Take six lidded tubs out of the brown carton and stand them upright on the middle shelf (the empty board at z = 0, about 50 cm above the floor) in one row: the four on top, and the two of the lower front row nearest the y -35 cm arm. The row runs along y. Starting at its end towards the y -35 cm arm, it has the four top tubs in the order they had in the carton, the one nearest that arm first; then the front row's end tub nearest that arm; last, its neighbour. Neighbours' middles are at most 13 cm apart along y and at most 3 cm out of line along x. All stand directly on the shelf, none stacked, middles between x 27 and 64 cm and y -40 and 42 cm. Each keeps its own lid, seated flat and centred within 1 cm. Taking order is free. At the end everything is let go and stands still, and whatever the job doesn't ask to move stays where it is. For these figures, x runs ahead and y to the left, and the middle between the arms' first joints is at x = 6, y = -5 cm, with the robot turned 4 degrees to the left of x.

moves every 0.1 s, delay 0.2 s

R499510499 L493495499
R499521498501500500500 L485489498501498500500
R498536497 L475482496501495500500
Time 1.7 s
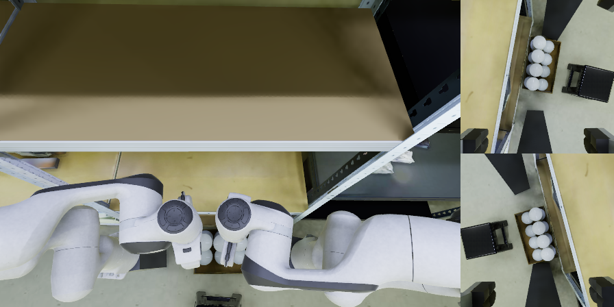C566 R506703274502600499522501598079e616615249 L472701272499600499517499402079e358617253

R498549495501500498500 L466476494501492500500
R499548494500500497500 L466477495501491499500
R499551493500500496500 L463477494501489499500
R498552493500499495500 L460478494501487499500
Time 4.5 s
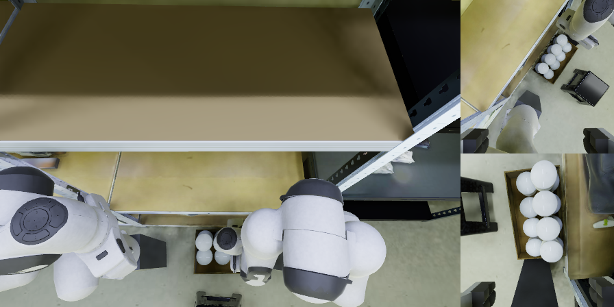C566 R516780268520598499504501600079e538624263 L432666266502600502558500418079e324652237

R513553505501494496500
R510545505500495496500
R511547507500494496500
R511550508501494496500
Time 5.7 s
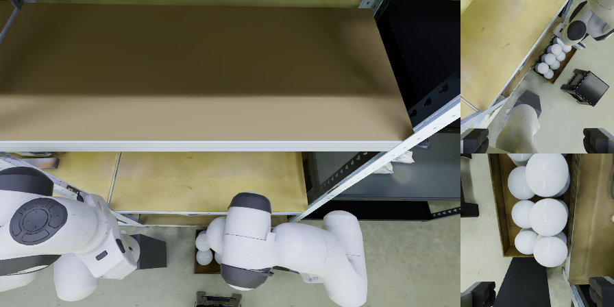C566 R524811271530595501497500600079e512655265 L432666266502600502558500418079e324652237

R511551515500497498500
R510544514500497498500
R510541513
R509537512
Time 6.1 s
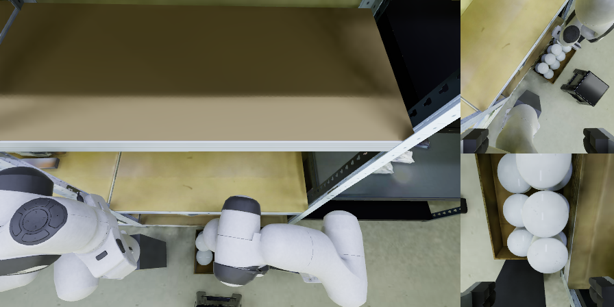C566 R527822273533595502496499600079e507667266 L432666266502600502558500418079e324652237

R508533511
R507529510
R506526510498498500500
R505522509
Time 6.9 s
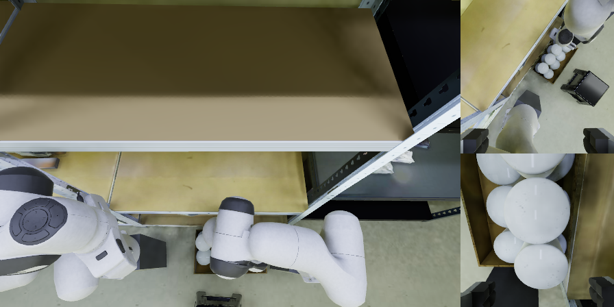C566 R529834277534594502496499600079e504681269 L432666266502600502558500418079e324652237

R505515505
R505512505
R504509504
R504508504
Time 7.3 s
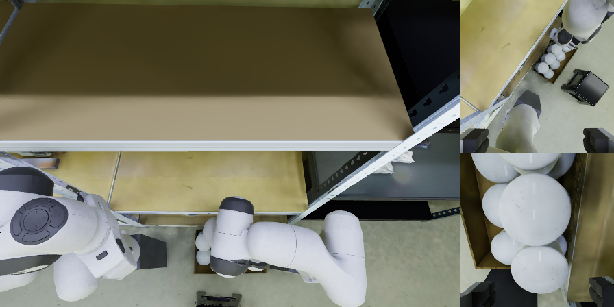C566 R530837278534594502496499600079e504684269 L432666266502600502558500418079e324652237

R503507504
R504507504
R504506504
R503505503
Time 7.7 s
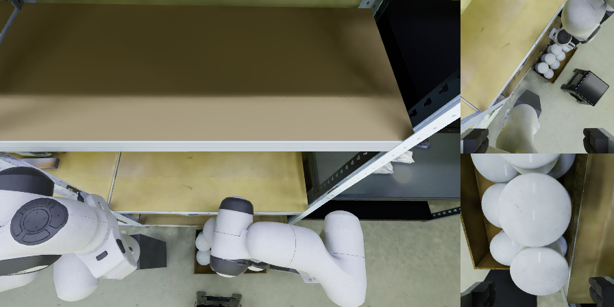C566 R530838278534594502495500600079e504685270 L433666266502600502557500418079e324652237

R501503501
hold
R498499499
R499498499
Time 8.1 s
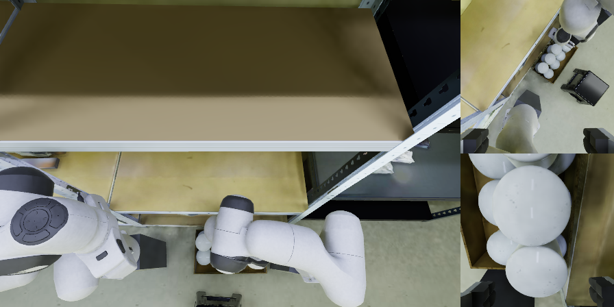C566 R531840279533594502494500600079e504686271 L433666266502600502557500418079e324652237

R499498499
R500498498
R500498498
R500498498
R500498499
R500498499
R500498499
R500498499
R500498499
R500498499
R500498499
R500498499
R500498499
R500498500
hold
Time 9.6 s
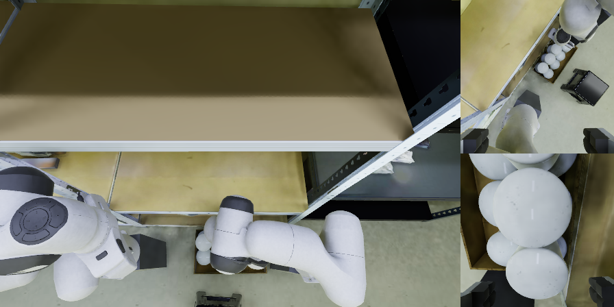C566 R531839279533594502494500600079e504686271 L433666266502600502557500418079e324652237

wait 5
R498515497503501498500
R496529495506501497500
R494542493508501496500
R494544493508501497500
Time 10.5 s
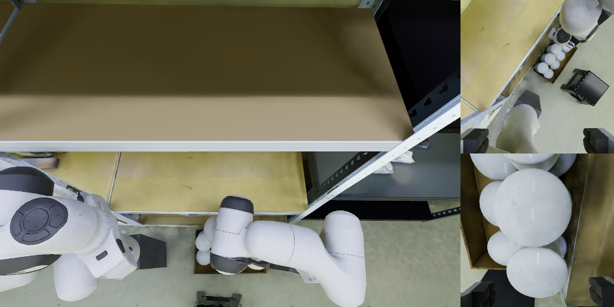C566 R531840278534594502494500600079e504688269 L433666266502600502557500418079e324652237

R496546496506500498500
R499544501504500499500
R501541505
R501537507
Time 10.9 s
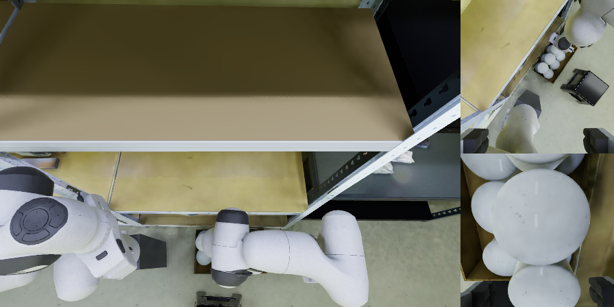C566 R529847276536593507494495600079e503693262 L433666266502600502557500418079e324652237

R501532507
R500527506
R503522506
R505518506
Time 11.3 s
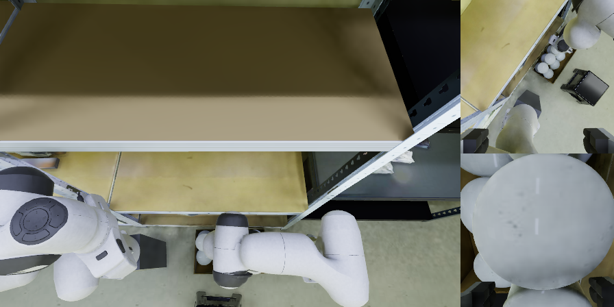C566 R529855276536593508493494600079e504701261 L433666266502600502557500418079e324652237

R507515506
R507514506
R506512506
R505512506
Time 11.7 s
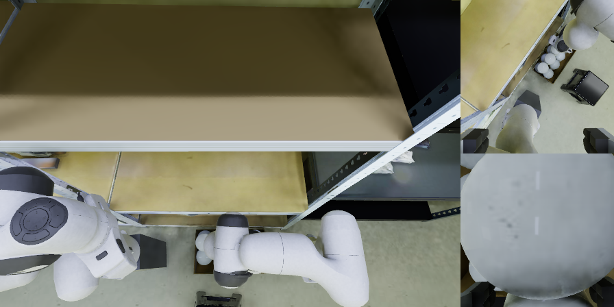C566 R531856276537593508493494600079e504703261 L433666266502600502557500418079e324652237

R504511506
R503511506
R502511505
R502510505
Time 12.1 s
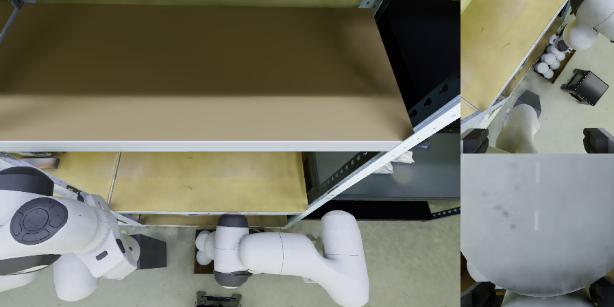C566 R532857276538592509493494600079e504704261 L433666266502600502557500418079e324652237

R501510505
R501510505
R500508503
R499506502
R499502500
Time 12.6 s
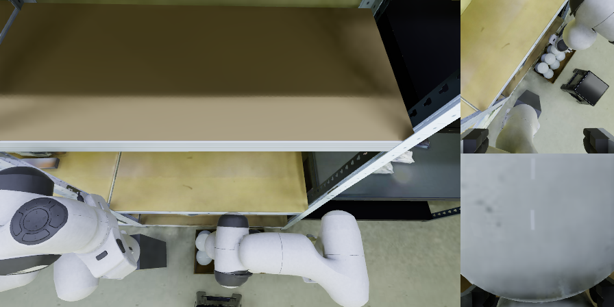C566 R533859277537592509494493600079e505706262 L433666266502600502557500418079e324652237

hold
R499498499
R499498499
R500498499
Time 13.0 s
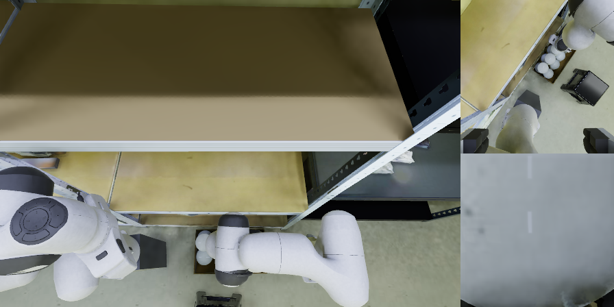C566 R532860278536593509494493600079e505707262 L433666266502600502557500418079e324652237

R500498499
R500498499
R500498499
R500498499
R500498499
R500498499
R500498499
R500498499
R500498499
R500498499
R500498499
R501498499
R501498499
R501498499
R501499499
hold
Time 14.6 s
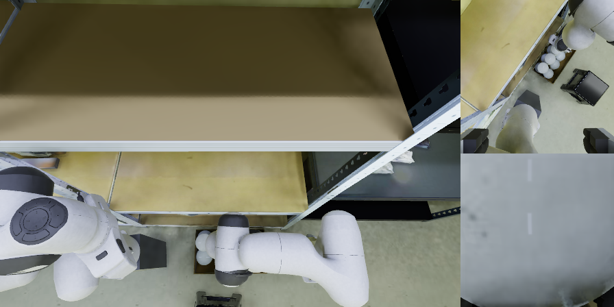C566 R532859278536593509494493600079e505707262 L433666266502600502557500418079e324652237

R502500500
R503500500
R504500500
R504500500
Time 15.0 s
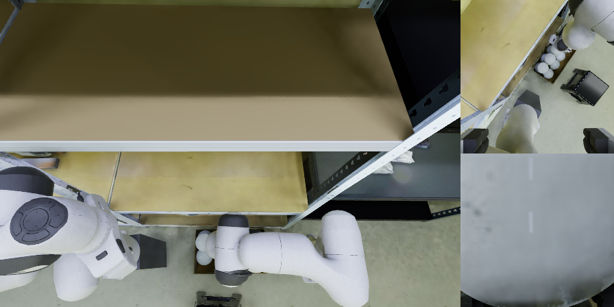C566 R533859277537593509494493600079e505706262 L433666266502600502557500418079e324652237

R503501501
R502501501
R502501501
hold
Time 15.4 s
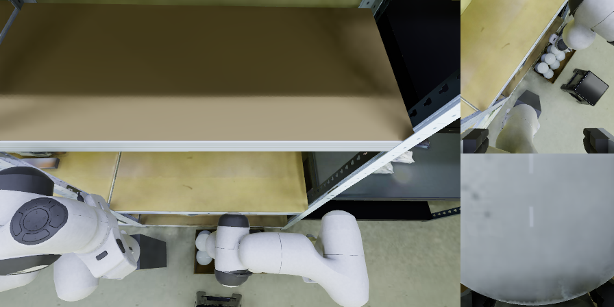C566 R534859277537592509494493600079e505706262 L433666266502600502557500418079e324652237

hold
hold
hold
hold
hold
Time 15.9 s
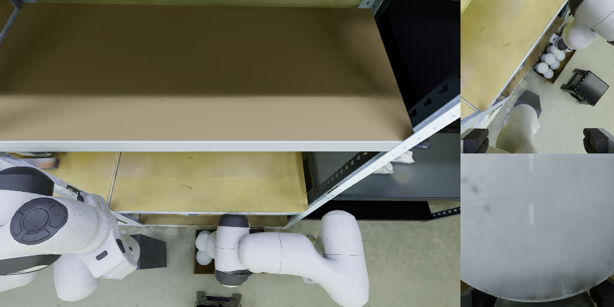C566 R534859277537592509494493600079e505706262 L433666266502600502557500418079e324652237

hold
hold
R501502501
R501502501
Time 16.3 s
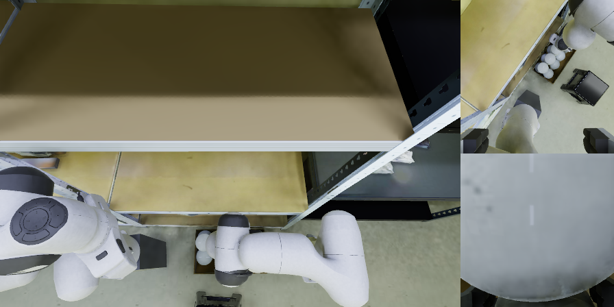C566 R534859277537593509494493600079e505707262 L433666266502600502557500418079e324652237

R501502501
R501502501
R501502501
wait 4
R498501501
R498501501
R498501501
hold
hold
hold
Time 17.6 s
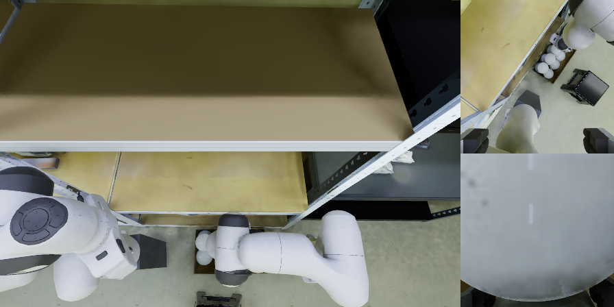C566 R534859277537593509494493600079e505707262 L433666266502600502557500418079e324652237

hold
hold
R501500500500500500493
R501500500500500500493
R500500500500500500495
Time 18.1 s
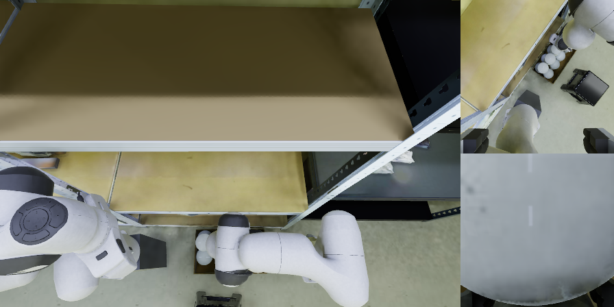C566 R534859278536593509494493600078e505707262 L433666266502600502557500418079e324652237

R500500500500500500495
R500500500500500500495
R500500500500500500505
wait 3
R501493500500500500490
R502486500
R503471500499500500490
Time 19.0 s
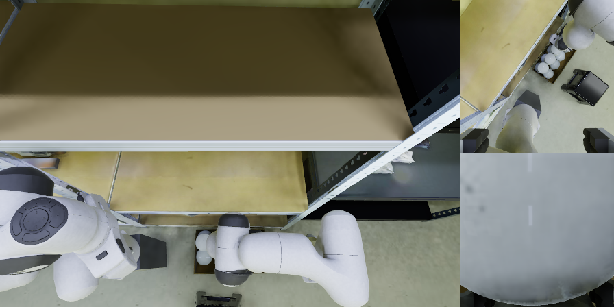C566 R534859278536593509494493600077e505707262 L433666266502600502557500418079e324652237

R503457499498500500490
R503436496497500500490
R502420492495500501490
R504409487495500501490
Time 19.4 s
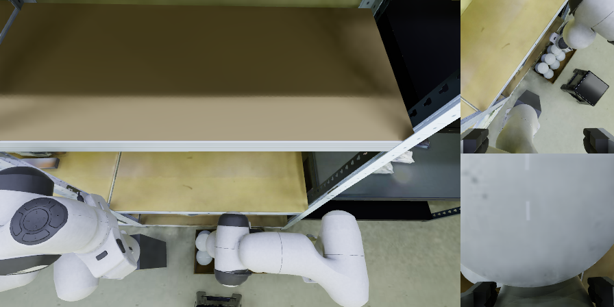C566 R535856278536593509495493600076e504703262 L433666266502600502557500418079e324652237

R505425488495500500490
R508423485495499500490
R508421483495499500490
R509415481494499500490
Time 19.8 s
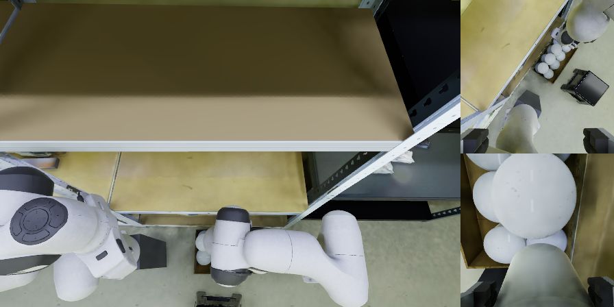C566 R534838277534594507496495600076e504687263 L433666266502600502557500418079e324652237

R507431484495499500490
R505427485496494499490
R503424486497489499490
R500418488498482498490
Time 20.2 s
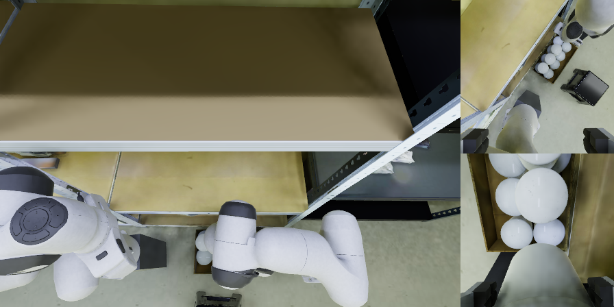C566 R534820273533594504495497600076e507666262 L433666266502600502557500418079e324652237

R497412489499476498490
R499430490499481497490
R498430492499480498490
R497430496499478497490
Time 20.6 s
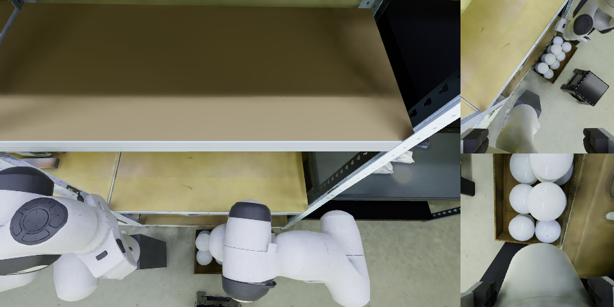C566 R531804272532595508480499598076e514650258 L433666266502600502557500418079e324652237

R494425502499477498490
R490419503499478498490
R489417506498485499490
R489417509498491499490
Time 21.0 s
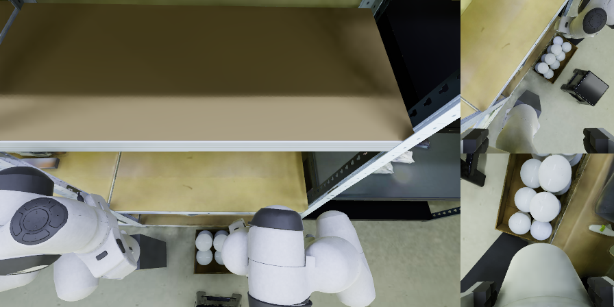C566 R525785275530594516458498591076e531630253 L433666266502600502557500418079e324652237

R491421517497495499490
R493426524496497499490
R497441530496498499490
R500456534496498500490
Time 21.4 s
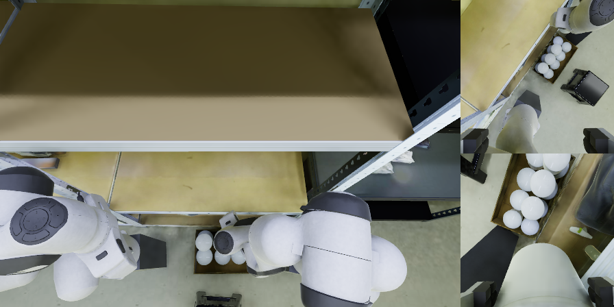C566 R519764282530593519453497588076e553615258 L433666266502600502557500418079e324652237

R502468537497498499490
R506481541498498498490
R508490543499498498490
R509496544500497498490
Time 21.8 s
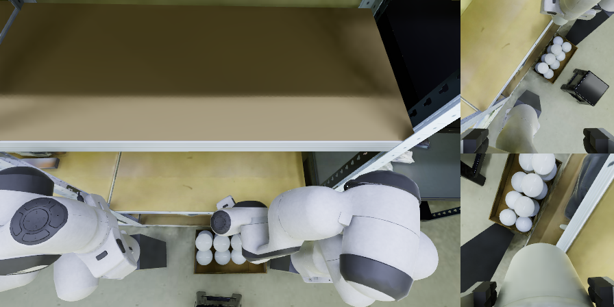C566 R517753294529594516453499588077e568611265 L433666266502600502557500418079e324652237

R509499531500497497490
R511504527500497497490
R511509523500497498490
R512511522500497498490
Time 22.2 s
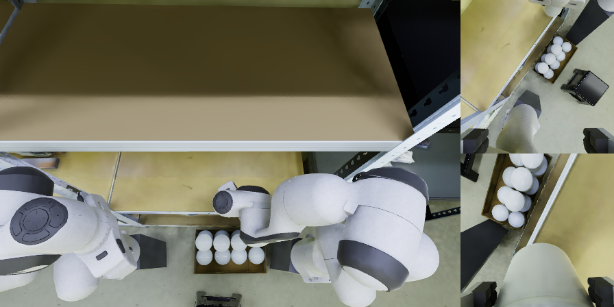C566 R518752305529595516454499589077e569611267 L433666266502600502557500418079e324652237

R512512521500497498490
R510511517500497498490
R508509513
R506510507
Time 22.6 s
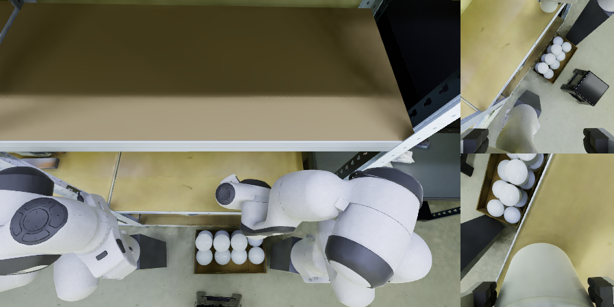C566 R521753312529594516453500588077e565612268 L433666266502600502557500418079e324652237

R505511502
R504512499
R504513497
R503514496
